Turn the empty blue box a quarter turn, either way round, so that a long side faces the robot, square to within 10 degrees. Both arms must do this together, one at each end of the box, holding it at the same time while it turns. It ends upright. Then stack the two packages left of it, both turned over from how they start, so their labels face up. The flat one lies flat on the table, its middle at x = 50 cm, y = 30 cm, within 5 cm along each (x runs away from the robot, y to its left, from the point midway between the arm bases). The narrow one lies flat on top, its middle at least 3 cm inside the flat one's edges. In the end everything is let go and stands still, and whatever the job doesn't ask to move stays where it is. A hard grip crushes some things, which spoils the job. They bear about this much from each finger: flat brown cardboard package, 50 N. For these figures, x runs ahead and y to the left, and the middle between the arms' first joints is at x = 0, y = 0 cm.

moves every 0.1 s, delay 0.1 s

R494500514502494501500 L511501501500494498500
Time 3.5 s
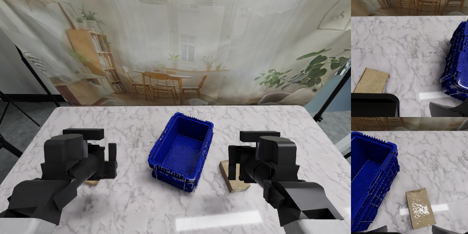C547 R555629310502569572600498499074 L441627311499567574600502500075

R489501528504488502500 L521501502500488496500
R487501533505486502500 L523501503500487496500
R484506541504482502500 L524503504499483494500
R482509543504480502500 L521506505498478494500
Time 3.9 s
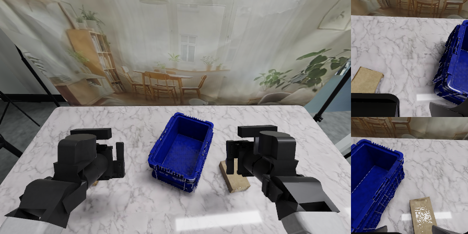C547 R552627317494565576600499508074 L449626312497566575600498507075

R483508539504481502500 L519509504496480495500
R482508540505480502500 L521512501495479495495
R481507541505479502500 L519514498494477495495
R483506538505481502500 L517514497494479496500
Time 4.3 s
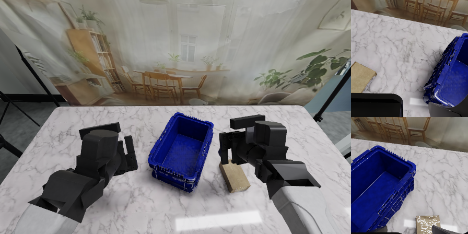C547 R548628327482561577597501523074 L457625314490565575598492520069

R482509539505480502495 L518516496493478496500
R481510540505478502495 L518516496493477496500
R483510537504480502500 L516516496493480497500
R482513538504480502500 L518517495494479497500
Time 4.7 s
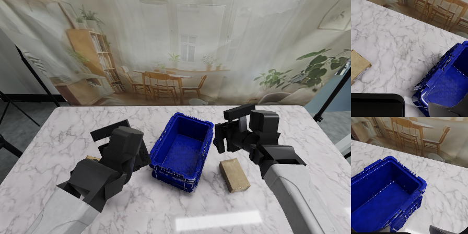C547 R543627339467555576592500540067 L466625316482567572592485536070

R481515538504479502500 L518519494493478497500
R483515534504481502500 L516518494494480498500
R483518536504480502500 L518519494494480498500
R482520536504479503500 L517520493493478498500
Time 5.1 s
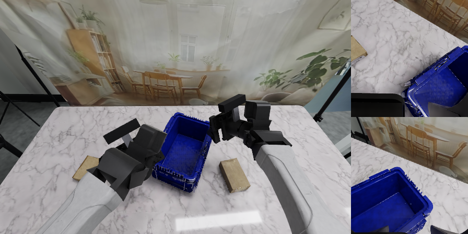C547 R538627351453550573584499555069 L475627317476569568584480551070

R484518533503481502500 L516518494494480499500
R483522533503480502500 L517521494494480498494
R483523531503480502500 L515522492494481499494
R484525529502481502500 L514521493494481499500
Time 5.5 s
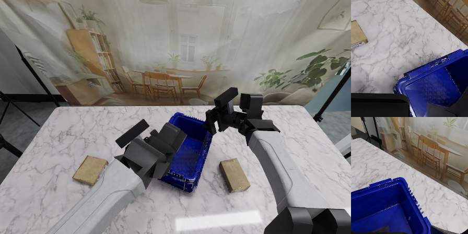C547 R534628363440543568573495568069 L483629318469572562573476564063

R489528516498486502500 L508518493494486501500
R490531509495487502495 L504518492494488502500
R491530507494488502495 L502516492494489503500
R491529510495489502500 L504516493495490503500
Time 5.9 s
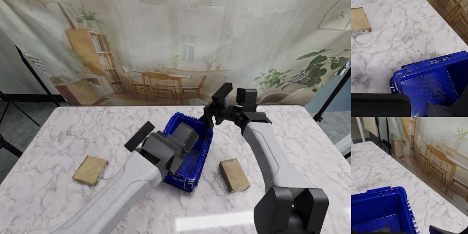C547 R530628371431538562564491576063 L488631318465575557563474573064

R493533507494491501500 L505517493495491503500
R494535504492492501500 L503518492494493503500
R495535503492493501500 L502516493495494504500
R495533503492493501500 L502515494495494504500
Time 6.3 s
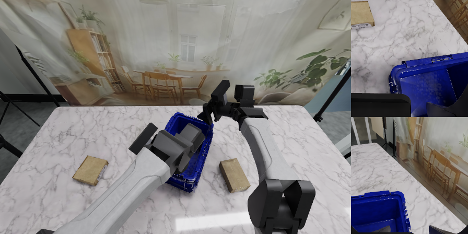C547 R529628375427536558558488580064 L491633318463576553557473578064

R495534502492493501500 L502515494495495504500
R494534502492493502500 L502515494495495504500
R495534499491495502500 L500515493495496504500
R497534497491496501500 L498514494495497505500
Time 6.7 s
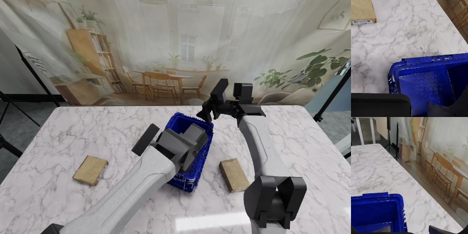C547 R527629378424534555554487583064 L493633318461576552553472580064

R498532496491497501500 L497513494495498505500
R498530497492497501500 L497513494495499505500
R498530497492497501500 L497513494495499505500
R498531497491498501500 L497513494495499505500
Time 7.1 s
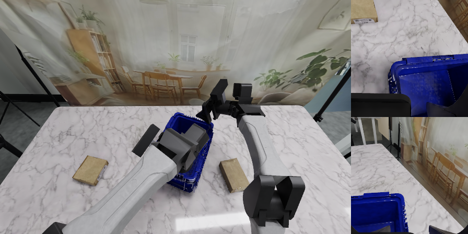C547 R527629378423534554553488584064 L493634318461577551552473581064

R499530497492498501500 L498512495496499504500
R500521497494499500500 L498507497497500503500
R500509498 L498502498
hold
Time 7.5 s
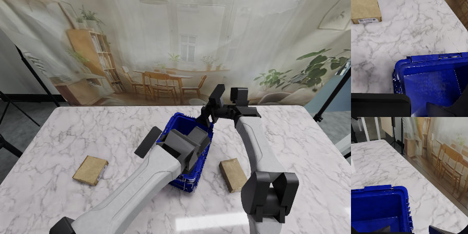C547 R527637377422538550552494585064 L492637317458577547552478582064

R500497500
R501497500
R501497500
R501497500
R500497500
R500498500
R500498500
R500498500
R500498500
R500498500
R500497500
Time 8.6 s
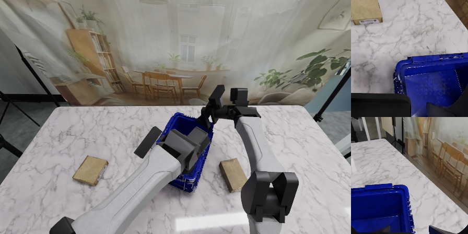C547 R527638376422539549552495585064 L492637316457577547552478582064

R500496501
R500495501
R500495501
R500495501
R500495501
R500501504 L503509505
R499507508 L506517509
R498514508 L505525509
R498520507 L504530507
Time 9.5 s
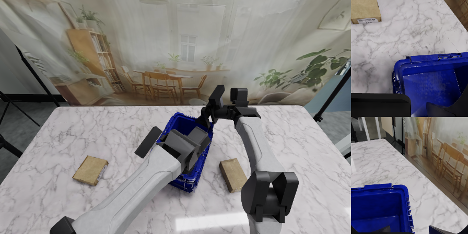C547 R527638377422538550552494585064 L493637317458577548552477582064

R498525506 L502530505
R498529503 L501524504500500501495
R498524502 L501519503500500500495
R498520502 L499516502
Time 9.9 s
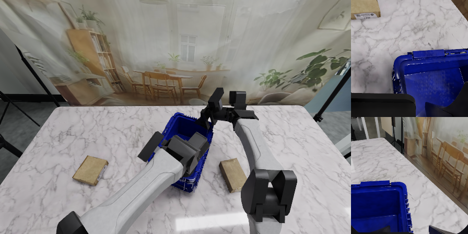C547 R527642378422537550552493585064 L493645317457577547553479582059

R498517501 L499513502
R498514501 L498512501
R498512500 L498510501
R498507500 L497507501
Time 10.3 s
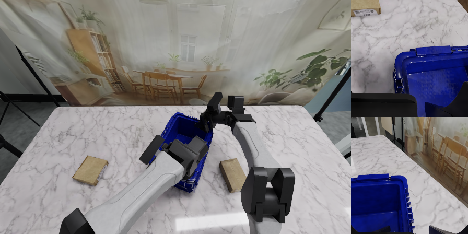C547 R527648378422538550552494585064 L493650317456577546553480583059

R498503501501501500491 L498502502502500499493
R498498501501501500491 L499498502502500498493
R498498500501501500495 L499496502
R499498500 L498496501
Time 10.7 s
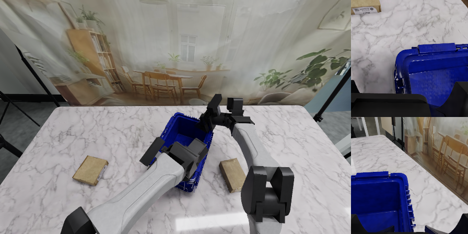C547 R527650378422537550552495585053 L493652317456577546553481582051

R499498499 L497496501
R499498500 L497496500
L498494501
L500495501
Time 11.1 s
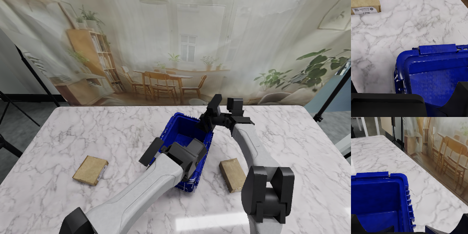C547 R527650378422537550552494585051 L492652317457577547553480582052

L501498500
R499498500500500500491 L501501500500500500491
R499498500500500500491 L501501500500500500491
R499498499500500500481 L501501500500500500481
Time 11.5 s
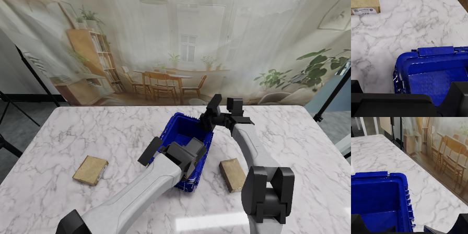C547 R527650378423538551553494585042 L492651317457577547553478582043

R499499499499499500481 L501501499500500500481
R499499499499499500481 L500501499500500500481
R499498500500500500481 L503501500500500499484
R499498502501500499483 L508501499500501498484
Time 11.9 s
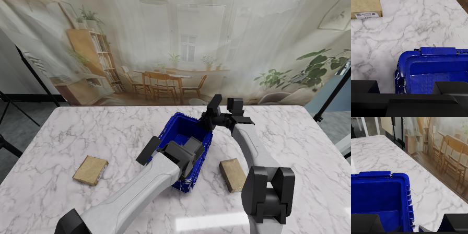C547 R527650377421537549552497586023 L488650318454576547552480583022

R499498505502501499485 L512501498500501497485
R499498507503501498485 L513501498500502496491
R499498507503502498491 L513501499500502497491
R499498507503502498491 L512501499500502497491
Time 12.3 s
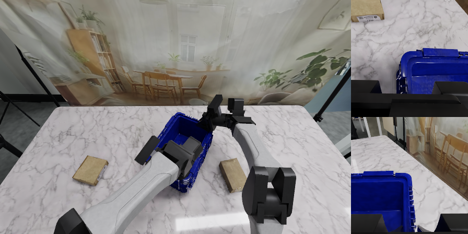C547 R527650376421537548551497586022 L488650318453575546552481583021

R498498507503502498491 L512501499500502497490
R499498507503502498490 L512501499500502497490
R499498507503502498490 L512501499500502497490
R499498507503502498490 L512501499500502497490
R498498507503502498490 L512501499500502497490
R499498507503502498490 L512501499500502497490
R499498507503502498490 L512501499500502497490
R499498507503502498490 L512501499500502497490
R501489507503504498490 L510493500500504497490
R505481506503506498490 L507484502500506497490
R511474508503512498490 L505479511500512497490
R517466510504518498490 L504473520500517496490
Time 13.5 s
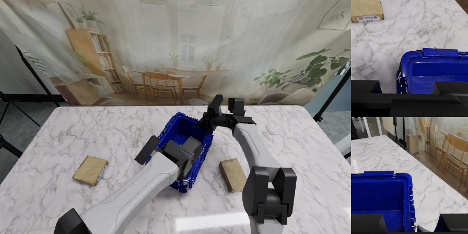C547 R527649375421538548552499586021 L487650318453575546553482583021

R523465510505524498486 L501472529501523495490
R527465511508529497487 L501472536504527493490
R527469506509532498492 L498473537506531492490
R524470502510532499492 L496475534507532493490
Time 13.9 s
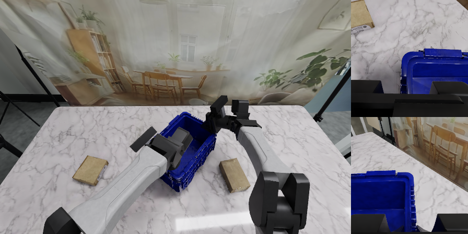C547 R533648371432544559566501575019 L482649323460578548566488574018

R521472501512531500492 L495477534507533493490
R519473501513531500490 L494478535508532493490
R518474501513531499490 L495479536508532493490
R517475500513531499490 L495480535507533492490
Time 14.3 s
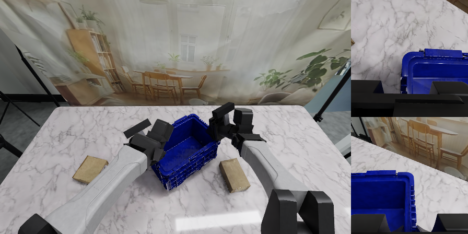C547 R537648363451546574584501555018 L476649330475580555583488554018

R518475498512532498490 L497480535507533492490
R519477496512533498490 L499481535506534492490
R520481497512533498490 L503486537506534492490
R522484499512533498490 L507489539506533492490
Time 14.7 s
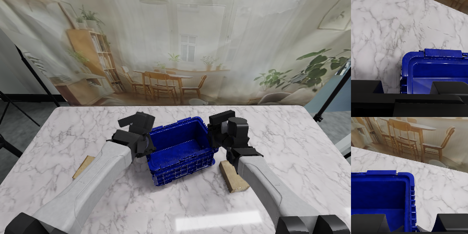C547 R537647355471547583594499534018 L470649338491580559594487532018

R523485505512528498490 L511489534506527492490
R519488507511524498490 L511492527505523492490
R516492507509521497490 L510493520503520493490
R514494506508519497490 L509494517502518493490
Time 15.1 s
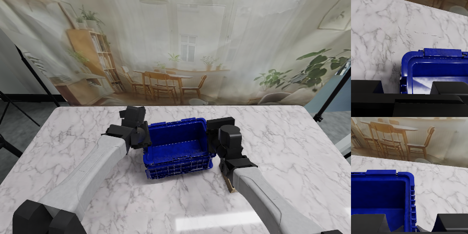C547 R537647351487544589599497516018 L468649346504579562598485513018

R513495506507518497490 L509495513501516493490
R514496506507516497490 L510496510500515493490
R514497505506515497490 L511497508499514493490
R514498505506515497490 L511498507499513493490
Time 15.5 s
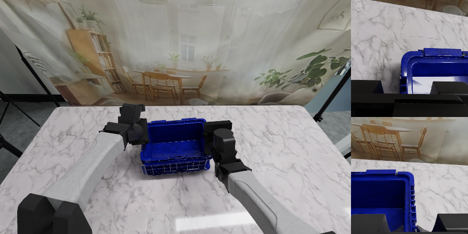C547 R536648350495542590600497507019 L466650351509577563599486504019

R513499504505514497490 L510499505498513493490
R513499504505513497490 L510500503498511492490
R514498506504512497540 L511499501497510492540
R516497507504510496540 L512499498497508492540
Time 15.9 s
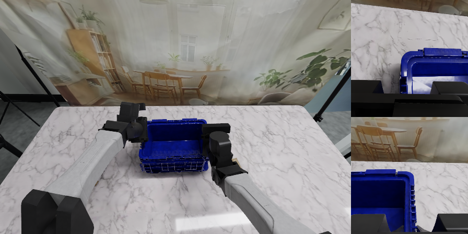C547 R535648348501541591600497501022 L466650353513576563599485498022

R513497508504508497534 L509500498497506494533
R507500506502504498512 L499505498496502499512
R504503505 L494506499496500501500
R502504504 L492506500496499502500
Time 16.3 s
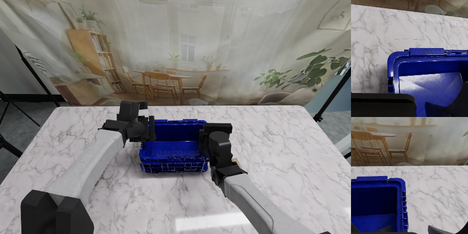C547 R539646349509537592600495493060 L471648353523575562597478490060

R501506503 L493508499496499501500
R500506503 L494509498497499501500
R500507502 L495509497497499501500
R500507502 L495507497
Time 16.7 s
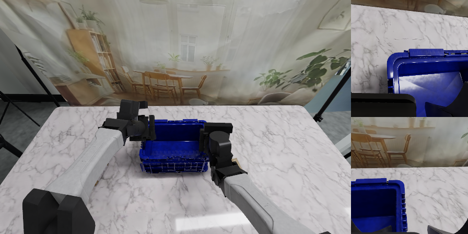C547 R539646350510536593600494492059 L471648353524575561597478490060

R500506502 L495507497
R500503501 L496505498
R499499501 L497503499
R499498501 L498502499
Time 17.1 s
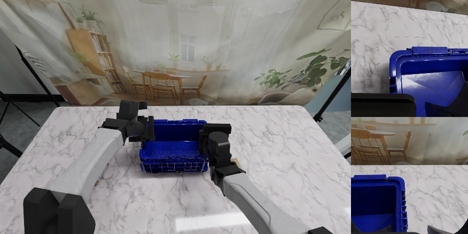C547 R539648350510538592599493492059 L470649353523577560597478491060

R498498501 L499502499
R499498501
R499498501
R499498501
R499498501
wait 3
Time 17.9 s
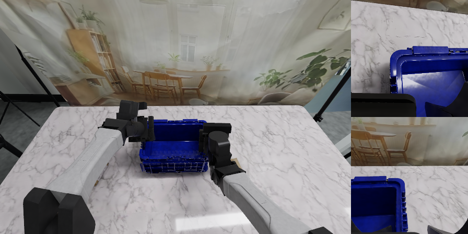C547 R539647350510537592599494492059 L470650352523577560597478491060

hold
hold
hold
hold
L501498501
hold
L501498501
L501498501
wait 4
R498479494 L500485499
R496458488499500501500 L499472497
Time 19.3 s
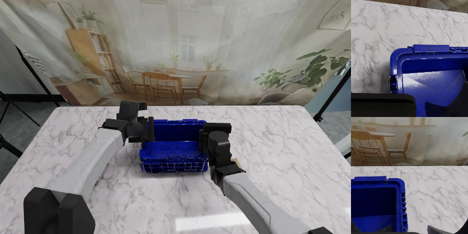C547 R539647350510537592599493492059 L470650352523577559597478491060

R485449480499500505500 L497461495
R471443472500501510500 L495454495
R460457468499501514491 L491464492501499498500
R459476467497502515491 L487475488
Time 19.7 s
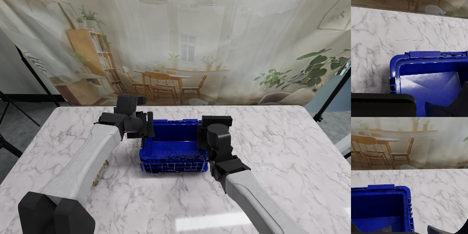C547 R531632347505538592600499495053 L469641353523576561597478491060

R464492467494504516500 L483481486499498497500
R480499474494506512500 L488480488500499497500
R479494475495506513491 L488480487502500495500
R476486475497506515493 L487484485502500493500
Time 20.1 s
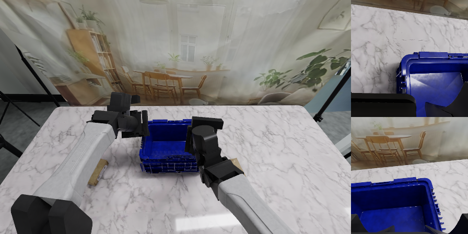C547 R520634340500545589600509495047 L464641352521578559597478495060

R467481472498506518500 L484487483502500492500
R475481477500505515500 L488486490504500493500
R476482477500506515492 L488486494506500493495
R476484476499506516493 L489486496507500492495
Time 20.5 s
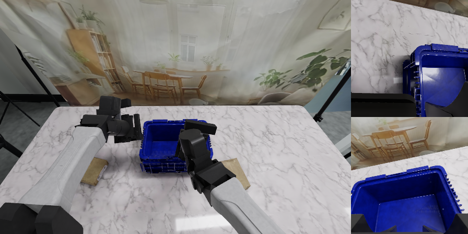C547 R509634333495549587597522493037 L458643347522579557596473499056

R470485473499506518500 L485487494507500491500
R476484477500505515500 L488484497508500492500
R476485478500506516492 L487484498508500493500
R476488478499507517492 L489485498509501493500
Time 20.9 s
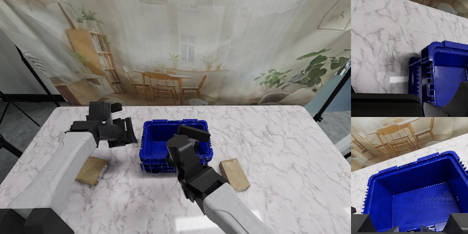C547 R500634328491552585594532491033 L452645344524578557595469502055

R469490475499506518500 L486487496509501492500
R476490479500505515500 L489486497508501493500
R478494481499505514493 L487485498508500494500
R478499481498506514495 L488485498509501494500
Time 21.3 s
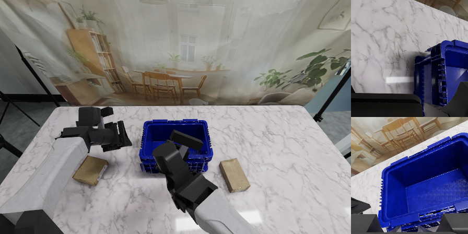C547 R489634322485553584589544488026 L447647342527576559593464505055

R471504478498506515500 L486487495508501493500
R477505481498505512500 L488486496508501494500
R477511483497505512494 L487487497508501495494
R476517486497506512494 L488487496508501495494
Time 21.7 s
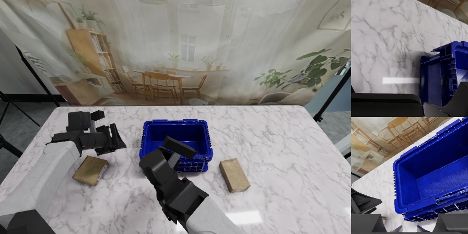C547 R480633316479552583583554487021 L441649340529575560591459507053

R470523485496506512500 L485488495508501494500
R474522487497505509500 L488486497508501495500
R474524488497505510495 L487487497508501495500
R474522490498506511495 L487488497508502495500
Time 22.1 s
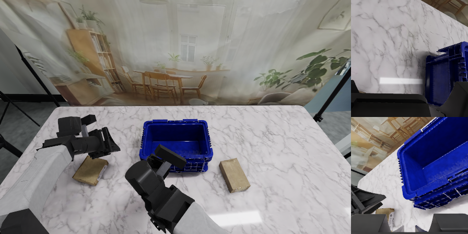C547 R470638311476553581577561483014 L435652338531573561589455509049

R467523488498506512500 L485490495508501495500
R474520490498504509500 L487488496508501496500
R475521491498505509500 L487489496507501496500
R474518493499505510500 L487488496508502496500
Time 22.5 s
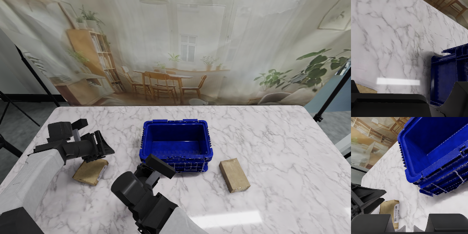C547 R461643307473554580573566480012 L429654336532571562587452510049

R466520491499505512500 L484491496508501496500
R472516491499504510500 L487492496507501497500
R471514493499504510496 L487493496506501497494
R469510496500505512500 L487493497506502496494
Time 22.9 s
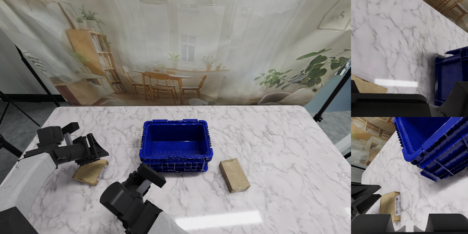C547 R452651303471555578569569477010 L424655334533569564585449511047

R462510495501505513500 L483497495506502495500
R468505495501504512505 L486498496505501496500
R468505496501504512500 L487503495504502496500
R467505499501505512500 L489508495503502496500
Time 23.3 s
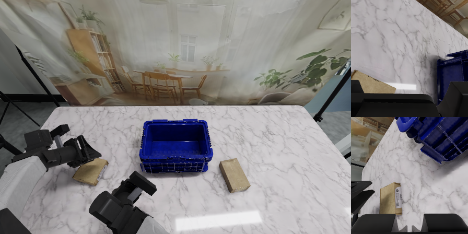C547 R443658300468556577565572475006 L417654332534566567584447511044

R462508500501505512500 L488511495503502495500
R464513498501504511495 L487515495502501495500
R470514499501504510495 L489515496502501496500
R476511503501504509500 L492513498503502497500
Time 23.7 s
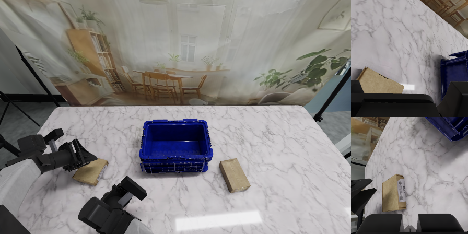C547 R433663299466554577560575473000 L413657330535565567582444511044

R481504505502504509500 L496510500503502497500
R484501506502504508500 L497509501504502498500
R487500506502503507500 L498509501503502498500
R488501505502503507500 L499509501503502498500
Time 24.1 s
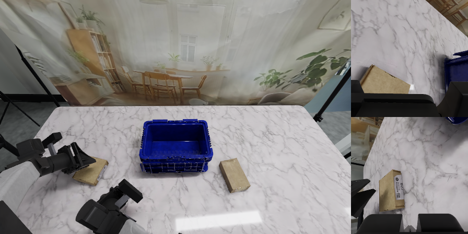C547 R428668300465554577557577472000 L411660329536565567582443511044

R491503504502503506500 L499508502503502498500
R492504504501502505500 L499508501503501498500
R492503505501502505500 L499507501503501498500
R491502505501502505500 L499507501503501498500
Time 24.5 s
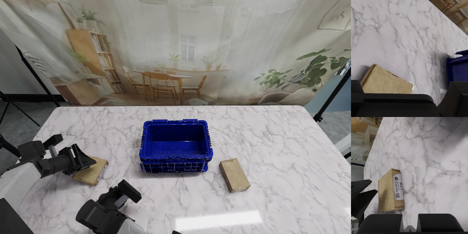C547 R427671300465553577556578472000 L411663329536565567581443511044

R492500505502502505500 L499506502503501498500
R494499504501502505500 L499504502503501498500
R496497503501502504500 L500502502502501498500
R496497503501502504500 L500501501502501498500
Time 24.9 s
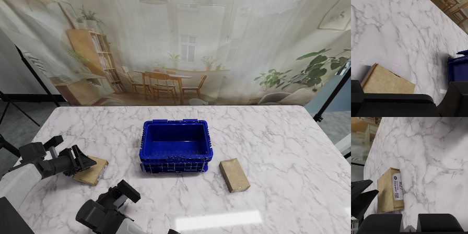C547 R425672301465553577555578472000 L410664329537564567581443511044

R496497503501502504500 L500501501502501498500
R497497503501502504500 L500501501502501498500
R498498502501502503500
R499498502501502502500
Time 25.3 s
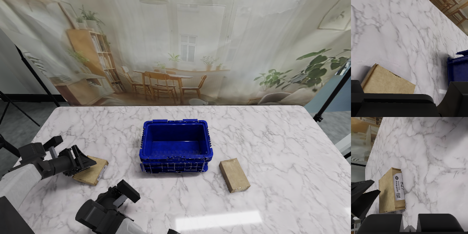C547 R425671301464551578553580472000 L410665329538563568581442510044

hold
hold
hold
hold
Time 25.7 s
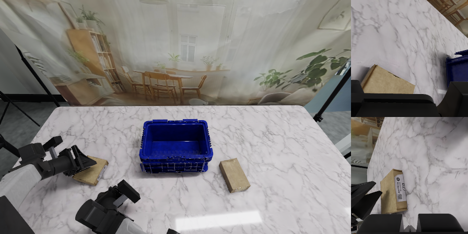C547 R425671302464550579552581472000 L410665329538562568580441509044

hold
L499509502
R499501498 L497517504
L498524504
